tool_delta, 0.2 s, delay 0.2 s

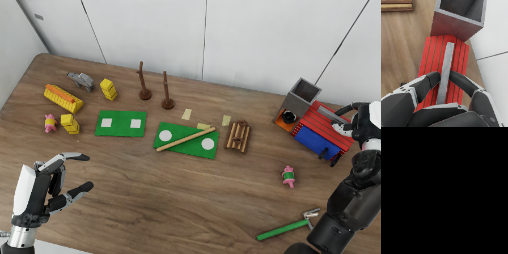R 385 636 368, -31 86 41, 48 -23 85, 10, tips -6 140 175, -4 170 170, -12 129 110, -34 125 105, -51 127 109. L -223 568 197, 92 25 31, -2 -74 68, 50, tips 56 120 171, 51 191 164, 41 132 105, 62 129 97, 78 128 96. Camera 764, 0 88 48, 100 0 0

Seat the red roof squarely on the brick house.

R495500504507501504490t500500500 L500500500500500500499t500499500i500501500m500500500r500500500l500500500
